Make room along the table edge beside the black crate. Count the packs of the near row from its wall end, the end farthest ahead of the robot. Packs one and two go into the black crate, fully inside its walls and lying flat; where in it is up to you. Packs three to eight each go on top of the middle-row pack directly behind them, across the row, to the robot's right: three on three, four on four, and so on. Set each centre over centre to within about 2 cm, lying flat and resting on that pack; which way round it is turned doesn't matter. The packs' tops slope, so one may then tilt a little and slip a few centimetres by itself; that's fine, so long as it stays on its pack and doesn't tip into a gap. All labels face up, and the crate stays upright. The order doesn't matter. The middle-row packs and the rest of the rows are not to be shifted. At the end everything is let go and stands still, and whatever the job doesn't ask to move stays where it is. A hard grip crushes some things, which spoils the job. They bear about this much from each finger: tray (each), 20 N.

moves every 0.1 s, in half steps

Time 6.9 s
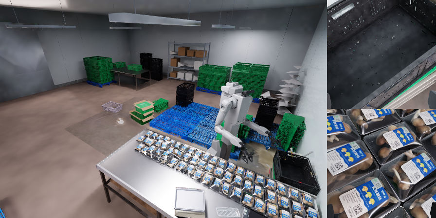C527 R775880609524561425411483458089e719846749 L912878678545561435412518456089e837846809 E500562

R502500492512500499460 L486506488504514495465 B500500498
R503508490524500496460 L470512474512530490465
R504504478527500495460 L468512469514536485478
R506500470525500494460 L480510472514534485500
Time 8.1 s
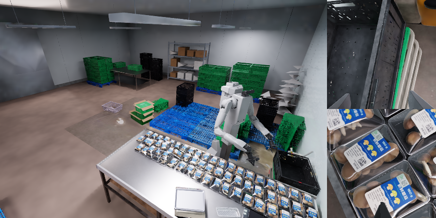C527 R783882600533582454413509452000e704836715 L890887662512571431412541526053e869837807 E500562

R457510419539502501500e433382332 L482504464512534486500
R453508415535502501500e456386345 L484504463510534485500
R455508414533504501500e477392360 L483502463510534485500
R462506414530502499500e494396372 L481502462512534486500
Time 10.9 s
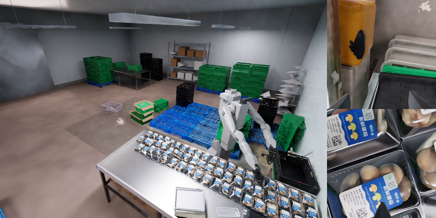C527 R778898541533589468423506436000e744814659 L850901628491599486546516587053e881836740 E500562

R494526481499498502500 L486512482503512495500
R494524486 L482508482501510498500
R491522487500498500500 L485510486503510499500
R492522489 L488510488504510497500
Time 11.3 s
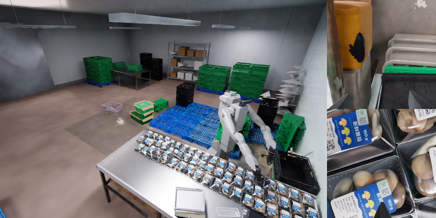C527 R778900537533588467424504435000e744820657 L849902626494599491554511584053e881842736 E500562

R493522488 L487508485502510496500
R495520491 L485506486501508498500
R497518496 L492508489
R497518501 L496508494
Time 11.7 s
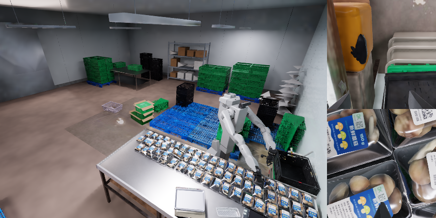C527 R778901535534588467425504435000e744824656 L847903624495600492557510581053e880846733 E500562

R494514504 L497502496
R494512504
R494512504
R496510505
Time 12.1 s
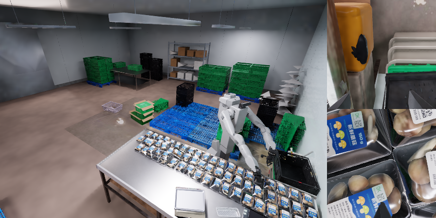C527 R778901535533588467424504435000e744825656 L847903624495600492557510581053e880846733 E500562

R497510505
R496508503
R497506501 L500504500
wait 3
B505501500
B509502500
B514503501
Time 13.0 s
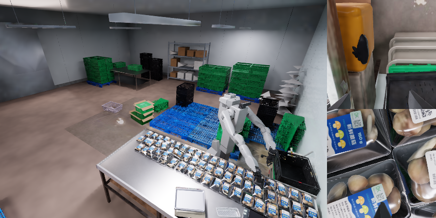C527 R778901534533588467424505435000e744825655 L847903623494600492557510581053e881846732 E500562

B518504501
B519504501
B519505501
B519505501
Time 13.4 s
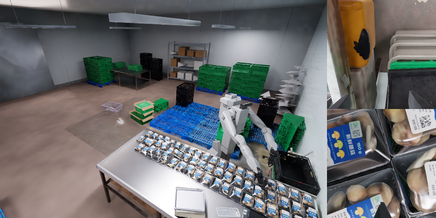C527 R780901530533588467424505435000e747825652 L850903620494600492557510581053e883846728 E500562

B519505500
B519505501
B519504501
B519504501
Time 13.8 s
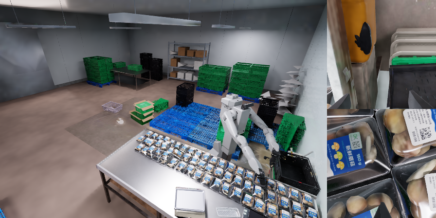C527 R783901527533588467424505435000e750825648 L853903616494600492557510581053e886846724 E500562

B520504501
B520505501
B520505501
B519505501
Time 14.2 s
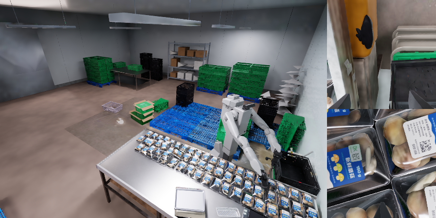C527 R787901523533588467424505435000e753825644 L856903612495600492557510581053e889846721 E500562

B519505502
B519505502
B519505501
B519505501
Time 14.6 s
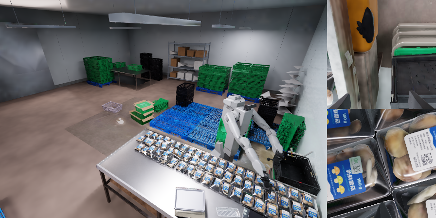C527 R790901519534588467425505434000e756825640 L860903609495600492557510582053e892846717 E500562

B519504501
B519504501
B520504502
B520505502
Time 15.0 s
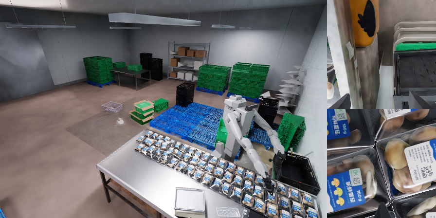C527 R794901515534588468425505434000e759825636 L863903605495600492557510582053e895846714 E500562

B520505501
B519505501
B519505501
B519505501
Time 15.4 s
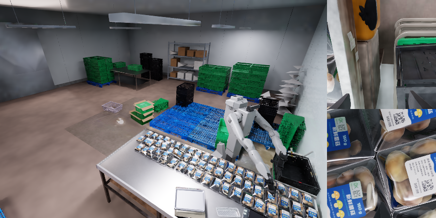C527 R797901511534588468425505434000e763825632 L866903601495600492557510582053e899846710 E500562

B519505502
B519505502
B519504501
B519504501
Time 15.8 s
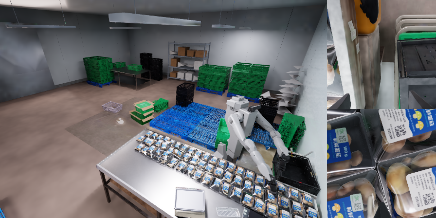C527 R801901508534588468425505434000e766825628 L870903598495600492556510582053e902846707 E500562

B519504501
B520505501
B520505501
B520505502
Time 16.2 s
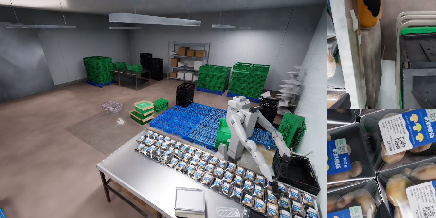C527 R804901504534588468425505434000e769825625 L872903594495600492556510582053e904846703 E500562

B519505502
B519505501
B519505501
B519505501
